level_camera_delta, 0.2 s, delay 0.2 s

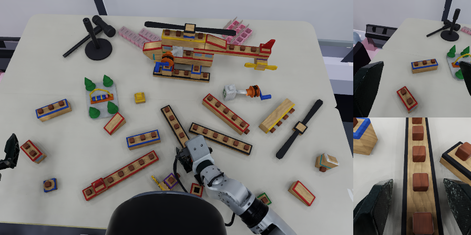R 30 690 224, -41 52 75, 88 1 48, 54. L -379 473 159, -22 26 94, 97 0 22, 82. Camera 700, 0 91 42, 100 0 0

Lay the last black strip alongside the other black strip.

R500501501500500500458 L500500500500500500500
